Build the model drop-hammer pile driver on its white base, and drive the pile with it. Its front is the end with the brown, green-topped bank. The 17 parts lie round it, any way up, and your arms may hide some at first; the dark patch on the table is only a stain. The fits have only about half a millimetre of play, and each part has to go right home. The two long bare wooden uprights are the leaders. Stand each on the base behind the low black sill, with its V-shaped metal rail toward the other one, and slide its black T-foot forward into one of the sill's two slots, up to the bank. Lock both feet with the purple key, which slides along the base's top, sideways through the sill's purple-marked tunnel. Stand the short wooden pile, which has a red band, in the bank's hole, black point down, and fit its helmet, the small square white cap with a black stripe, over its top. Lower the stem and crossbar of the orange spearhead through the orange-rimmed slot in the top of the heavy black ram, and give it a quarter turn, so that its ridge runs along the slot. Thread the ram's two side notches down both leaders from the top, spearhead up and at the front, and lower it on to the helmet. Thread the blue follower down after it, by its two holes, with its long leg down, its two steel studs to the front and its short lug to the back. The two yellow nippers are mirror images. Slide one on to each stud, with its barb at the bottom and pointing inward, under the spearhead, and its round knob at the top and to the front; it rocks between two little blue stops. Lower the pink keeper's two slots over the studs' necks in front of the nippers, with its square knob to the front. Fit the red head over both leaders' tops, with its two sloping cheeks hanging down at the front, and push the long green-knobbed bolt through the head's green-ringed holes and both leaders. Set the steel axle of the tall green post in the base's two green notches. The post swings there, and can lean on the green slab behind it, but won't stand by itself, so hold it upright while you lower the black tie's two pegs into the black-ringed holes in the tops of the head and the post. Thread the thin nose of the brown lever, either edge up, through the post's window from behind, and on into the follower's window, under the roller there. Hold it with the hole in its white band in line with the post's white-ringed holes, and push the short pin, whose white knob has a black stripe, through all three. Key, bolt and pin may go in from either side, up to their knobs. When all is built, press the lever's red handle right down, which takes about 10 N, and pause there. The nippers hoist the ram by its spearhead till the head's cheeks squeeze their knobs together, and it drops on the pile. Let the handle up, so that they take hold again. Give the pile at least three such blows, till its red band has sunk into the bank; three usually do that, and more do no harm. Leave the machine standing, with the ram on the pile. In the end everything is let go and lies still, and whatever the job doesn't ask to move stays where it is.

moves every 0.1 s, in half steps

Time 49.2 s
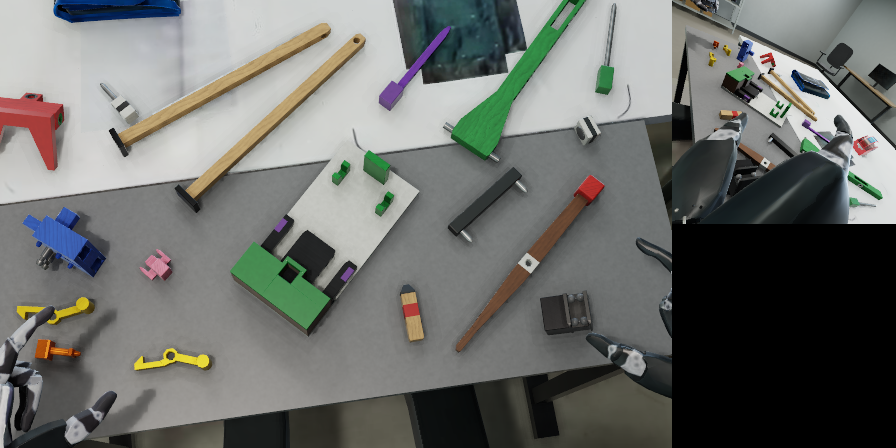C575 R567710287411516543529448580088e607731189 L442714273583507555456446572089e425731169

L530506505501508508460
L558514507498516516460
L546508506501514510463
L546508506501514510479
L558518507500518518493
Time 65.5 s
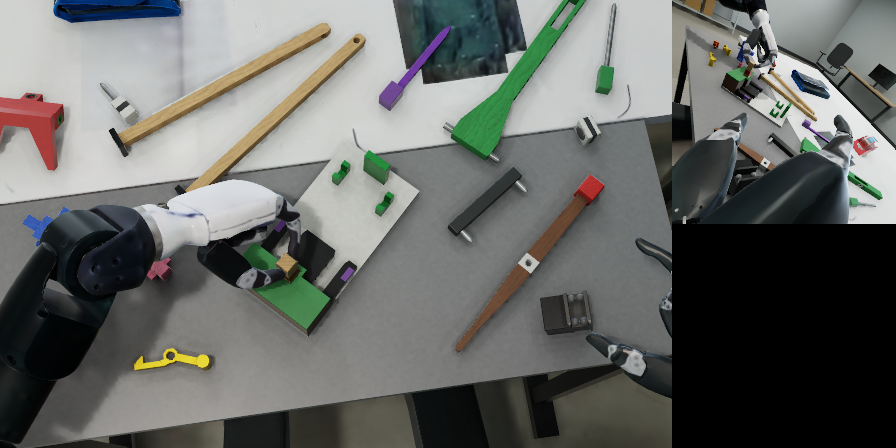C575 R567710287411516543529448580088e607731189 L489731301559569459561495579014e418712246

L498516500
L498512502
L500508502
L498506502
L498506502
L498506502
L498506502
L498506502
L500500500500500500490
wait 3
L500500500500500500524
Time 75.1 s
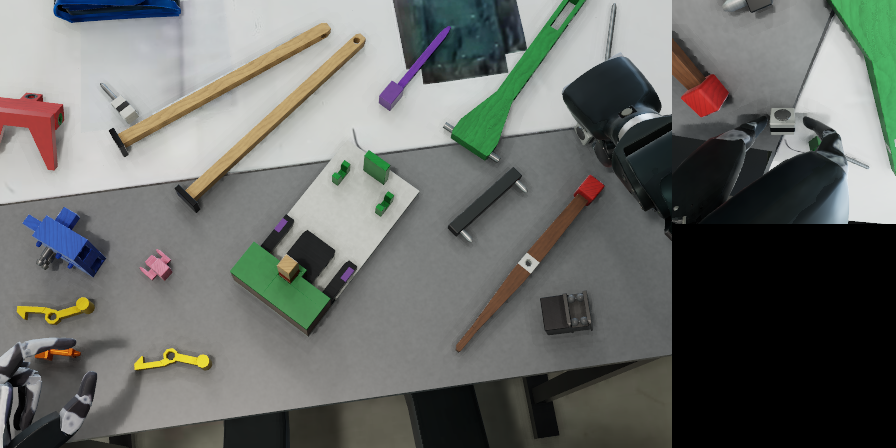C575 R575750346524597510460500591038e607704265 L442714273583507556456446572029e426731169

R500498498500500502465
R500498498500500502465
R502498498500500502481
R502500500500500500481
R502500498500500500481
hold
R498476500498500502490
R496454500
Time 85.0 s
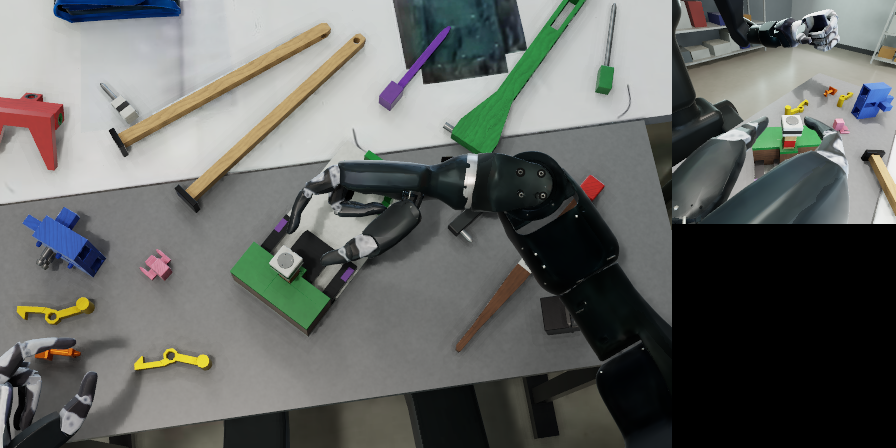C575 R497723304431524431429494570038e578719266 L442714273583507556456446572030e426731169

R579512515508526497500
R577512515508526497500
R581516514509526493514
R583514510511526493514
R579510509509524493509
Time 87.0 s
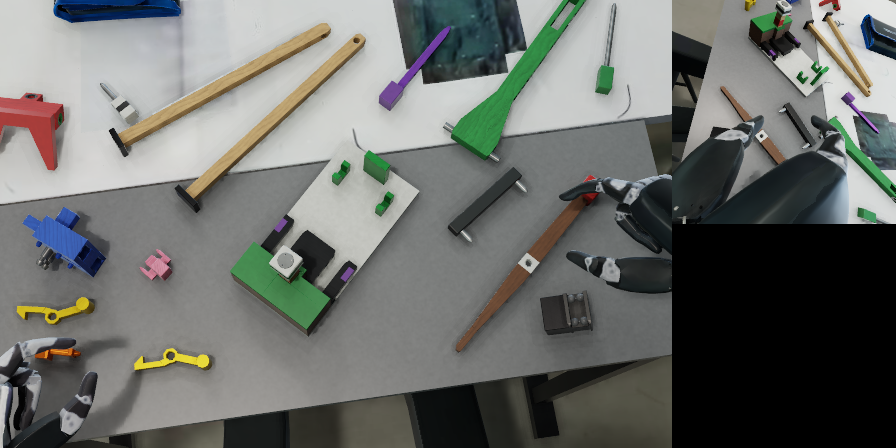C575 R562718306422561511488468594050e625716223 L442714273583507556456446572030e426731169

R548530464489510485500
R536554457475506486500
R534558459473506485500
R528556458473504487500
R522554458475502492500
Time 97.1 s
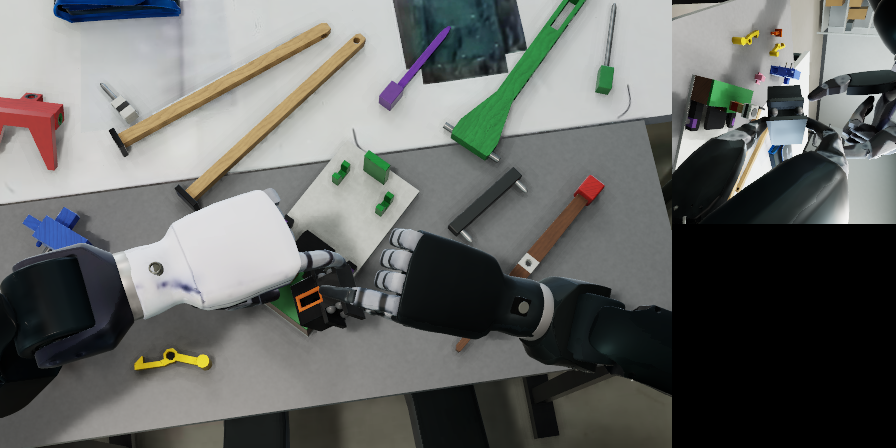C575 R503706287414546522454411503036e611707258 L493699290548588499584454530062e408700247

L506512497498502496500e493498493
L506514497e491496493
L504520496
L502514498
L504512496
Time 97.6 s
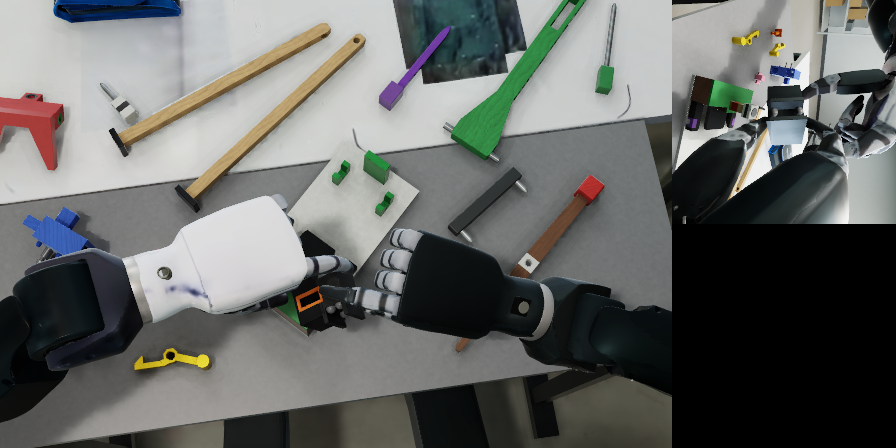C575 R503706287414546522454411503036e611707258 L495702289550587499583453530062e408701246

L506514499500500498500
L508516499e494496497
L506514497e492490499
L504514496
L504510502
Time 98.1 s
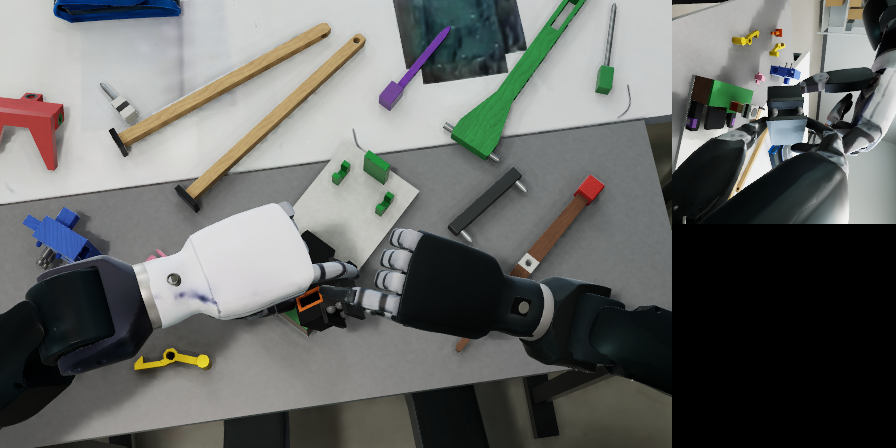C575 R503706287414546522454411503036e611707258 L496705289551586499583452530062e407701245

L508510501
L506510499
L506504499e496490504
Le494488503
hold
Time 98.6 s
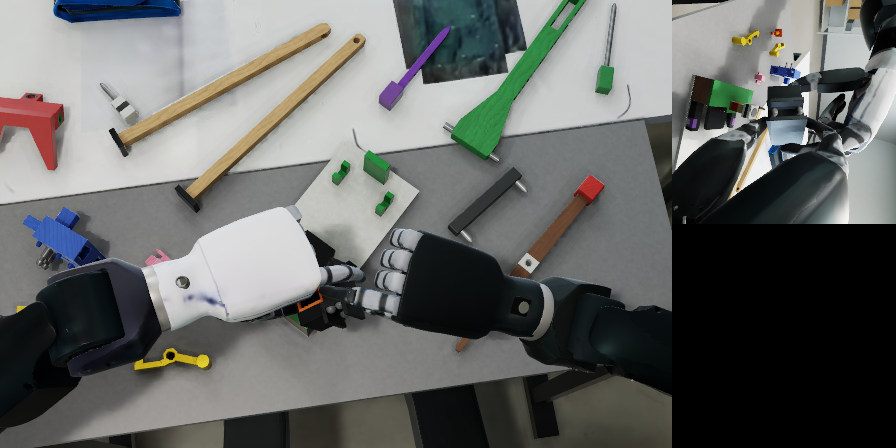C575 R503706287414546522454411503036e611707258 L498707288551586498583452529062e407700246

hold
hold
L500500500498500500460
L500500500500498500460
L500500500500498500460
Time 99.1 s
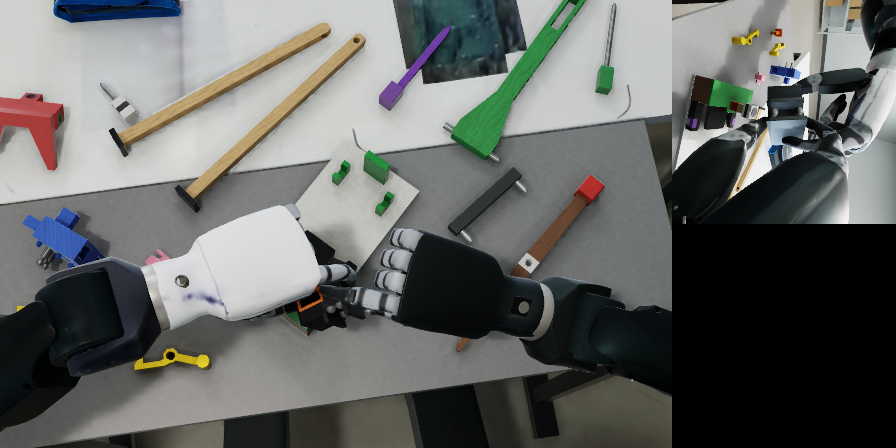C575 R503706287414546522454411503036e611707258 L498707289551586498583452530049e407700246

L500500500498500500460
L498500500500500500460
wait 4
R500500498500500500523
R500500500500500500523
R500500500500500500517
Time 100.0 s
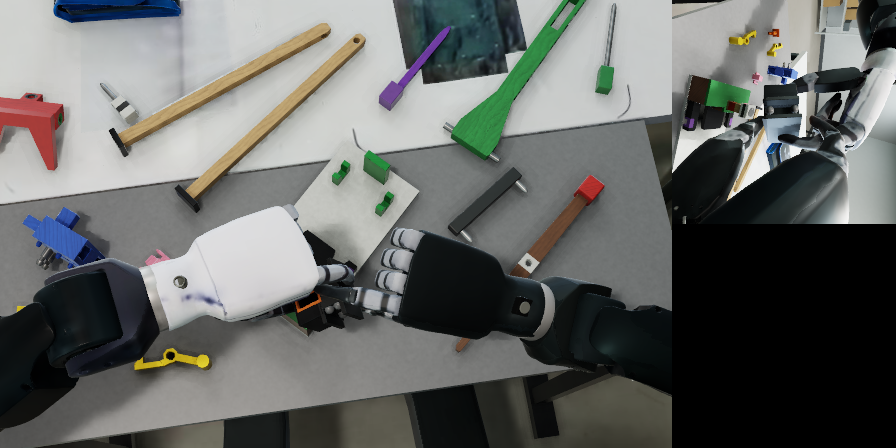C575 R503705287413544522455411503048e611707258 L497707289550586498583453530049e407700246

R502508500498502498505
R502508500
R500506500
hold
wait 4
R521490494
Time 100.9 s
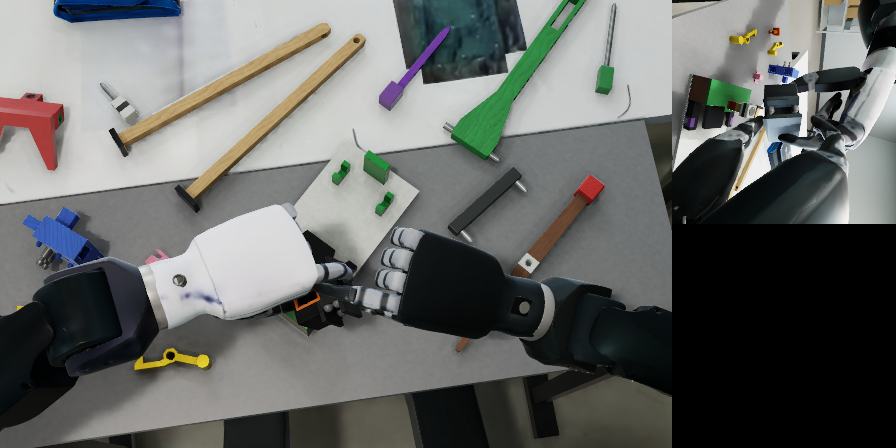C575 R503705287413545522455411503050e612707258 L497708289550587498583453531049e407700246

R539480488500498500500
R555478491492502503500
R563482496484506504500
R558496499475510508500e547476466
R550504503471512509500e537484465
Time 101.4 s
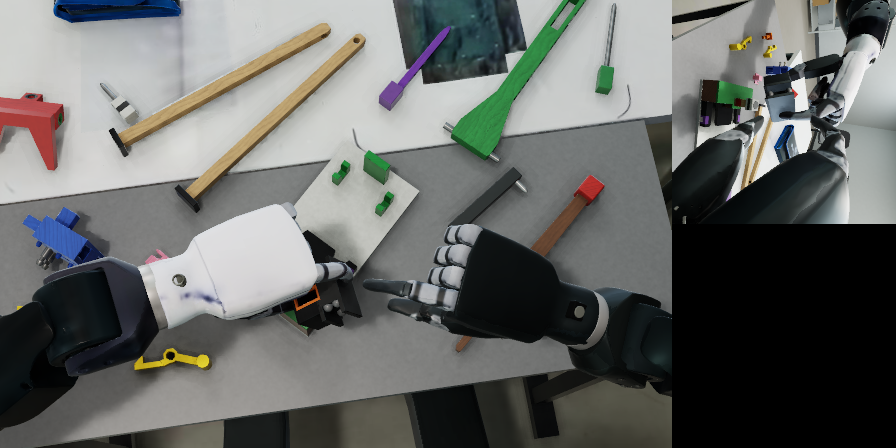C575 R515700286411542520461409517050e621702252 L497707289550586498582453531049e407700246

R545510508469514511500
R545508510469516513500
R547508516468518515500
R546508518470518515500
R551512517470518517500
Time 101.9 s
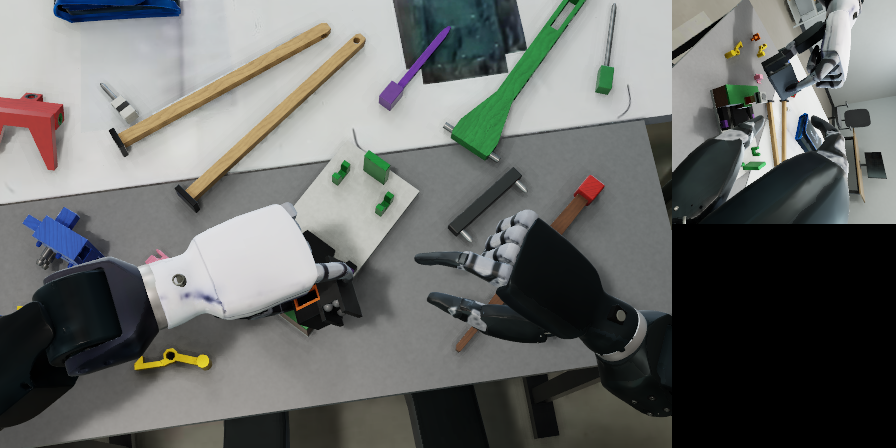C575 R525700290409535521478414546050e627703244 L497707289550586499583453531049e407700246

R555512515470516517500
R561518512470516517500
R566518508472518517500
R572524503472518517500
R576528499472518515500
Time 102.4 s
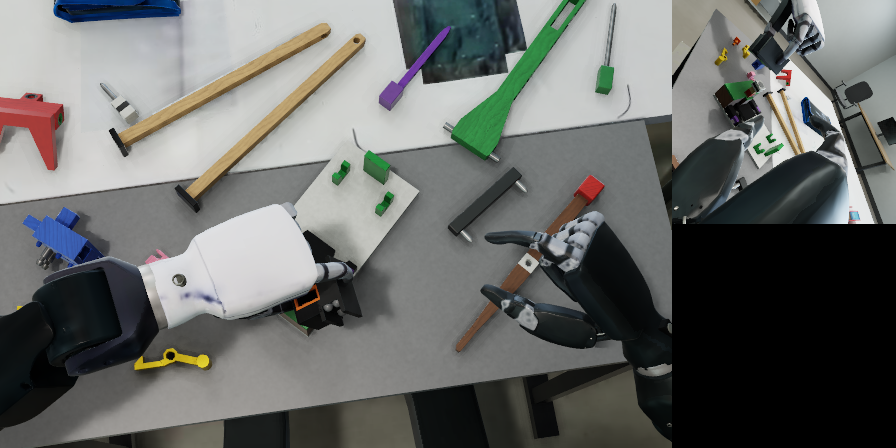C575 R539702293407524527500426567050e632702234 L497707289550586499583453531049e407700246

R554522499481512508500
R555522493483512508500
R565518490483514514500
R561520490483514510500
R555522487483512508500
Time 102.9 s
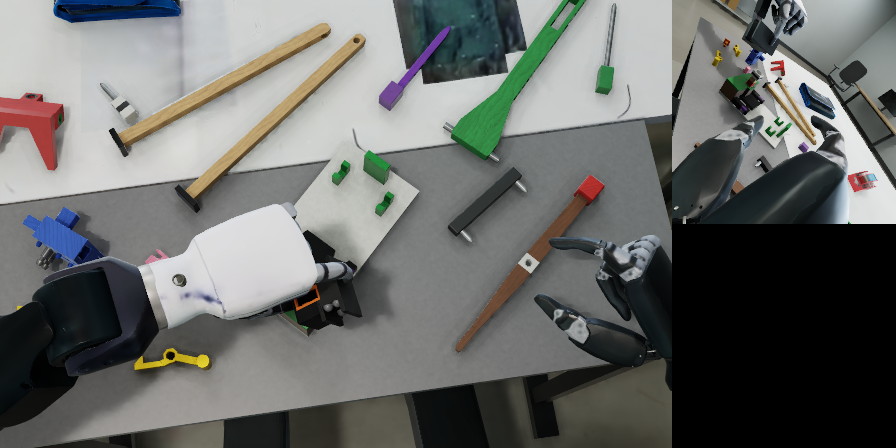C575 R552706292408519534515437576050e637699224 L497707289550586499583453531049e407700246

R552516485487510509500
R548516484489510507500
R541514488489510505500
R529510491494506503500e505500466
R523506492496504504500e503504468
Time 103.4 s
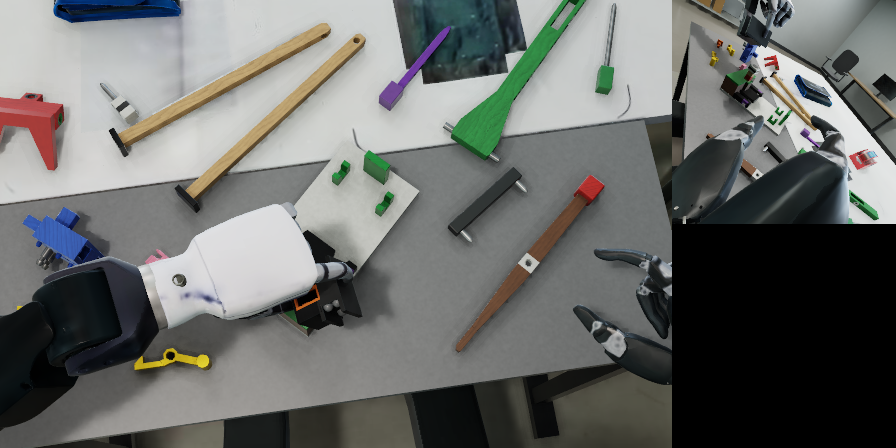C575 R562708290410517539524443579050e639696217 L497707289550586499583453531049e407700246

R521510490493504505500
R517514488493504505500
R515508491496504504500
R517504494
R517502494496502504500
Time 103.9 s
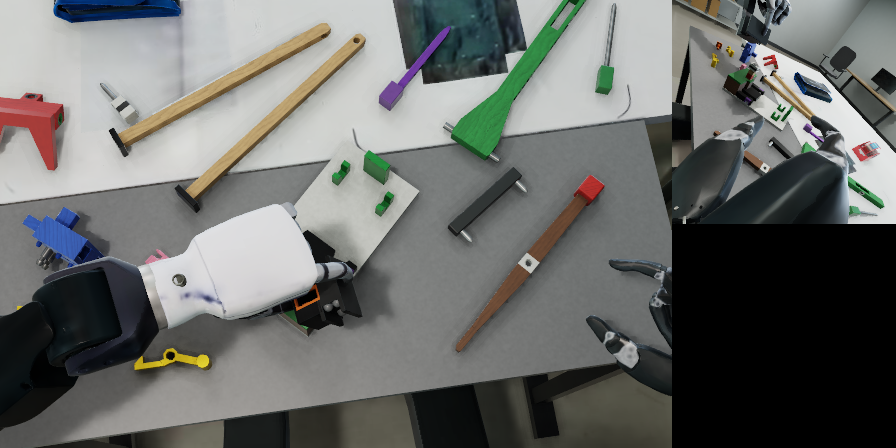C575 R565710287410516541527447581050e640696213 L497707289550586499583453531049e407700246

R515502495e500504476
R510502497e498508480
R505506494
R500508496
hold
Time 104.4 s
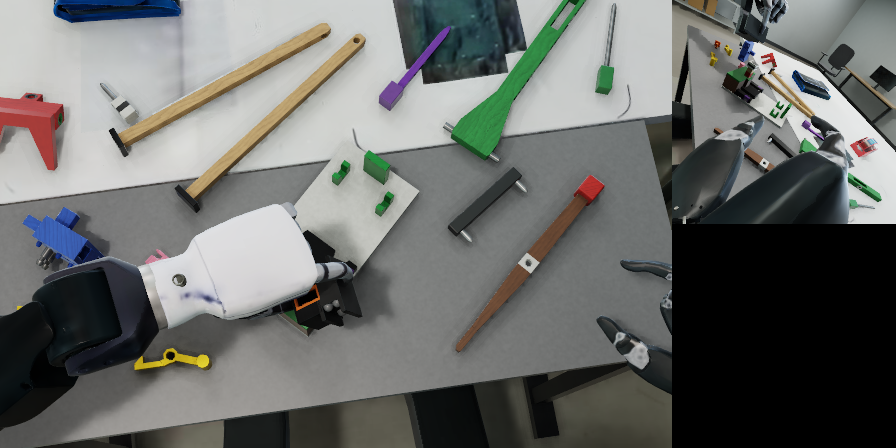C575 R567709287411516542528448580050e640696211 L497707289550586499583453531049e408700246

hold
hold
L507512509498498504490e511504509
L525540531495494514490e536512527
L551576553492490525490e571520553
L577600561491488535490e604524570
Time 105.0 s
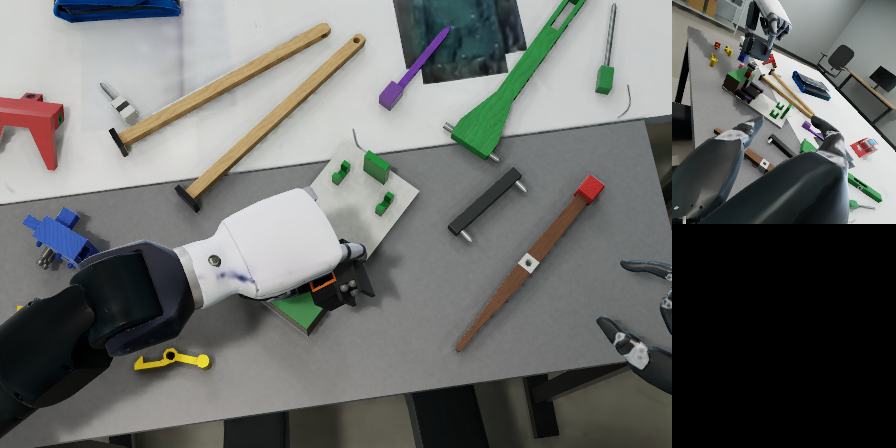C575 R567709287410515542528448580050e640696211 L501718297538592499586465538049e416702251

L597606557490490543490e629520576
L604598544494492546490e642512574
L602578530498494544490e639504561
L583556516501496536490e616498543
L558530507502498522490e578496525
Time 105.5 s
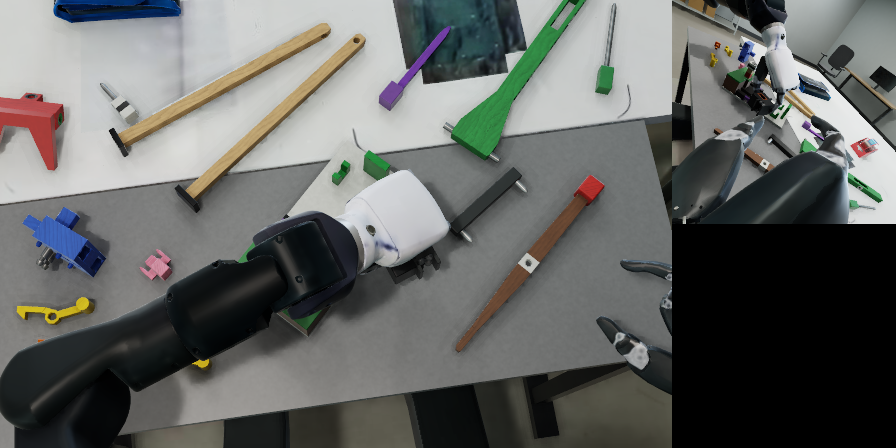C575 R567709287410515542528448580050e640696211 L520739307504600499589497545049e443705265

L530510501501500510490e539496512
L508502501
hold
L496502502
L496502502
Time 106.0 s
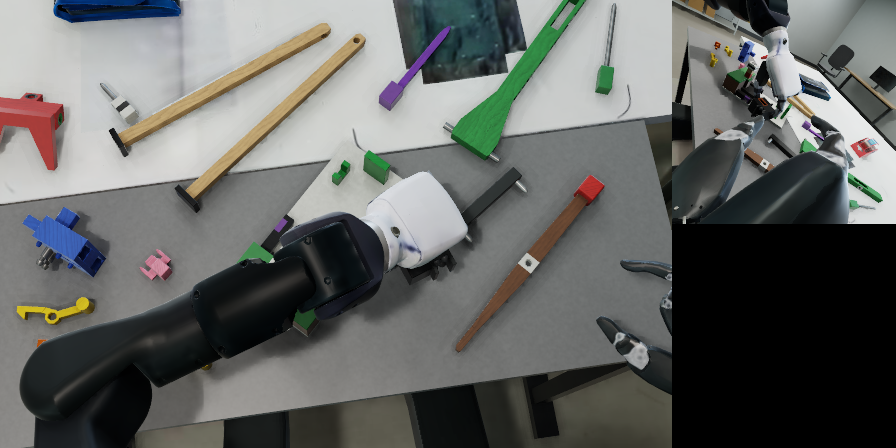C575 R567710287410515542528448580050e640696211 L523739307501600499589500545049e447704266

hold
hold
L498514500
L500524500
L500528496
L501522494
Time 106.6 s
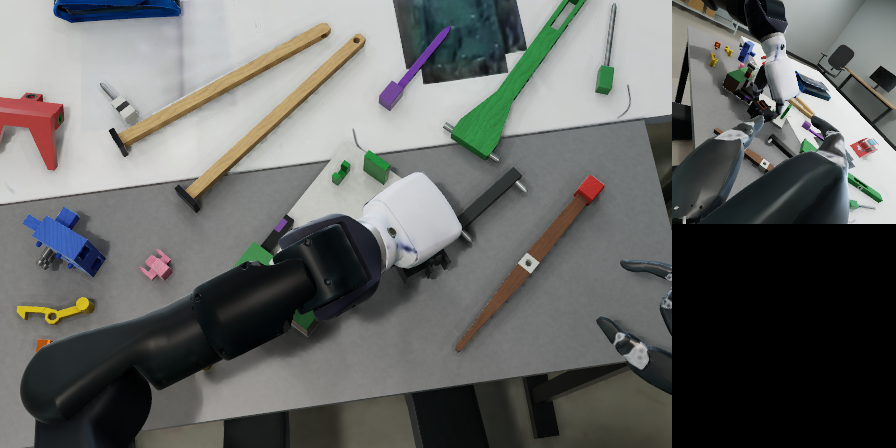C575 R567710287410515542528448580050e640696211 L522743308500600499588500547049e447706265

L503518494
L502516496
L503518494
L503520494
L505520494
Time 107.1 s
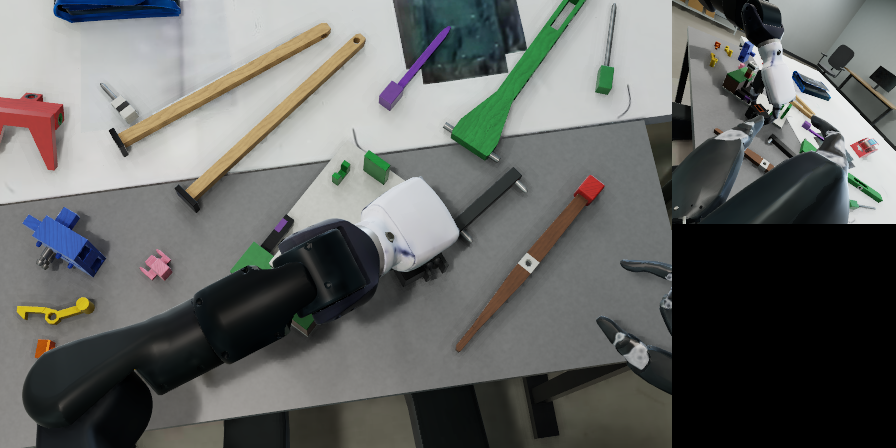C575 R567710287410515542528448580050e640696211 L521746308500600499588500547049e447707264

L505514494
L505506494
L505502494
L504502496
L502500496
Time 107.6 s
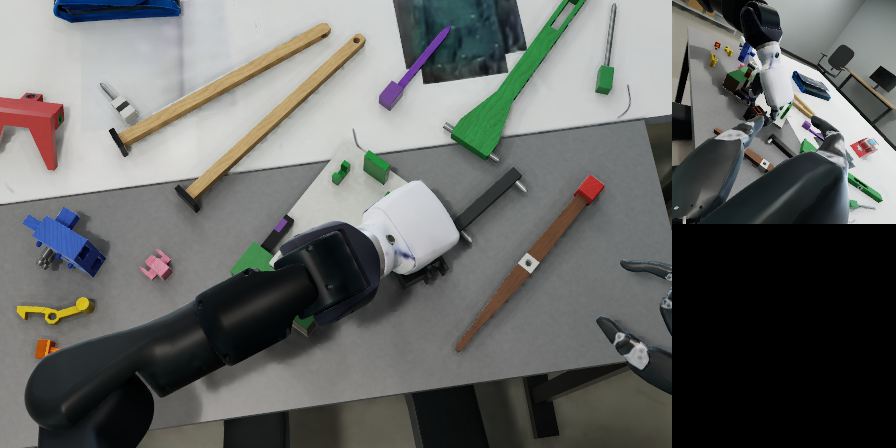C575 R567710287410515542528448580050e640696211 L522747307500600499589500546049e447708264

hold
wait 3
L504504500498500502490
L508508501496498502490
L506512499
L504514500
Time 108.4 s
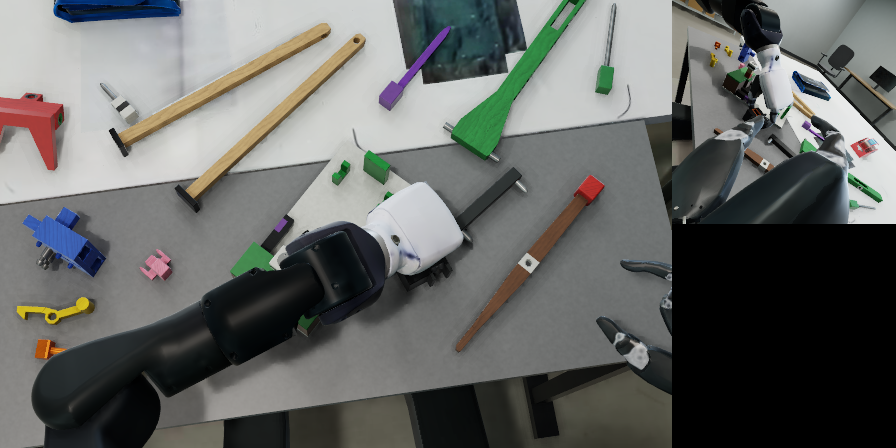C575 R567710287410515542528448580050e640696211 L523749307500600498589501546049e448708264

L500516500
L498514498
L498510498
L496510498
L496510498
L496510498
L496508498
L496508498
L498508498
L500500500500500500490
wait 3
L500500500500500500522
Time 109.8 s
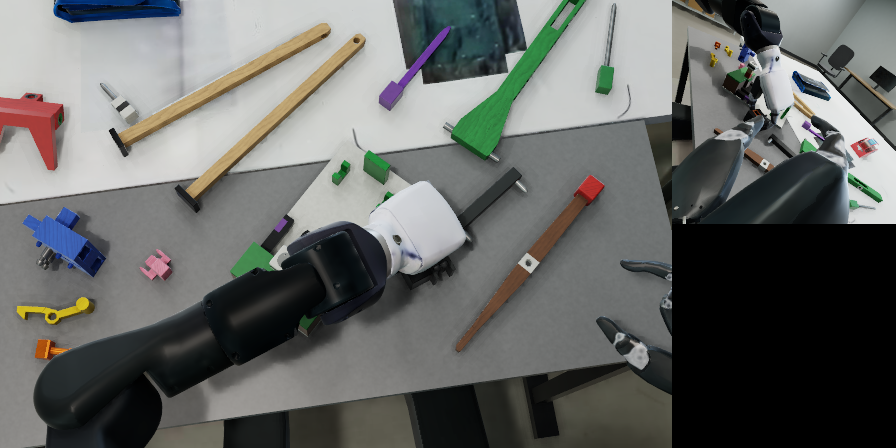C575 R567710287410515542528448580050e640696211 L524749307501600499589500546049e449708264

L500500500500500500522
L500500500500500500518
L500500500500500500506
hold
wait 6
L498474502
